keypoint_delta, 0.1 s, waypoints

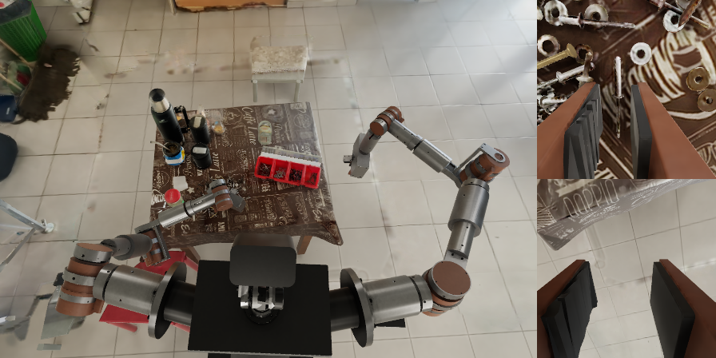R 355 1150 641, -5 100 2, 20 -1 98, 30. L -140 1316 555, 7 98 16, 88 1 -47, 14. Camera 1332, 1 89 46, 100 -2 0

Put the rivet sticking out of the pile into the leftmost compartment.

R500500500499500495500500504 L498501498498499504506499500
